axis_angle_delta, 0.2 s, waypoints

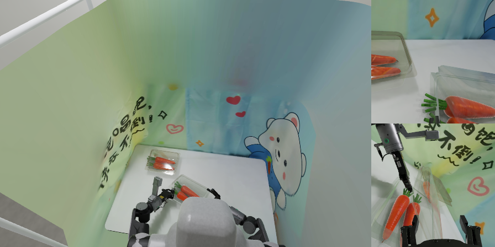R 301 -30 145, 54 84 -7, 65 -36 67, 70. L 368 170 47, 68 -51 -52, -44 -86 25, 2. Camera -78 56 1208, 65 5 -76, 6 -100 -1

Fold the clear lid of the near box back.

right position: 0.4 -0.1 0.3; rotation: 0.32 0.93 -0.19 2.7
left position: 0.0 0.0 0.0; rotation: 0.20 0.27 -0.94 0.6; gripper: 0.0
